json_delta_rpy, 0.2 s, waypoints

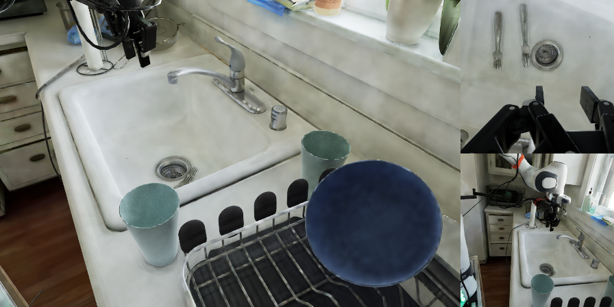R 492 36 217, 9 8 -99, 0 100 8, 45. Camera 130 -522 486, 59 49 -64, 64 -77 0

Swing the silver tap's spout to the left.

{"arm": {"position": {"x": 55.0, "y": -70.9, "z": -16.1}, "rotation": {"roll": -3.6, "pitch": 4.2, "yaw": 1.3}}}
